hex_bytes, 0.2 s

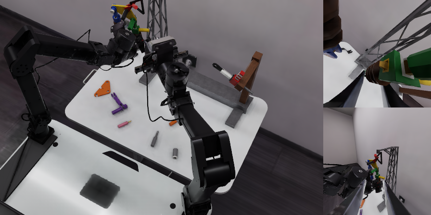R -25 828 824, -39 -13 91, 92 -2 39, 39. L -75 992 983, 40 46 79, 80 -59 -6, 36. Camera 1233, 0 82 57, 100 0 0

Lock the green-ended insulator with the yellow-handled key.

8008008008008008008B47CC81E7ED8087CF7BEA39
